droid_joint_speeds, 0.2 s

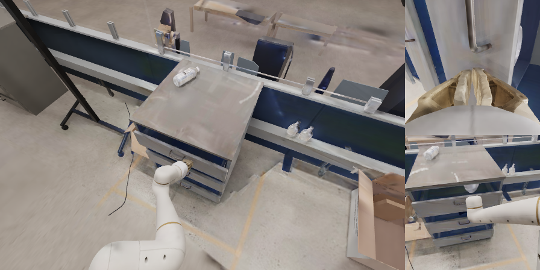R joints 3 34 42 95 -91 46 5, 735 -15 -164, 78 0 -62, 62 2 78, 0. Camera 391 -336 814, 46 32 -83, 57 -82 0

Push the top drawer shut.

[0.03, 0.03, -0.03, -0.06, 0.02, -0.01, -0.04, 1.00]
